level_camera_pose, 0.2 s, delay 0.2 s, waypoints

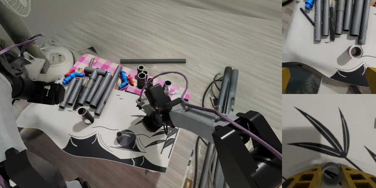R 40 681 321, -24 93 29, 77 1 63, 21. L -309 477 326, 5 89 46, 99 1 -14, 94. Camera 701, 0 83 56, 100 0 0
R510670330476593529577501563021 L423619331505589546599501486094

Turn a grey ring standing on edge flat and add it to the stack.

R500652325473593525556494583011
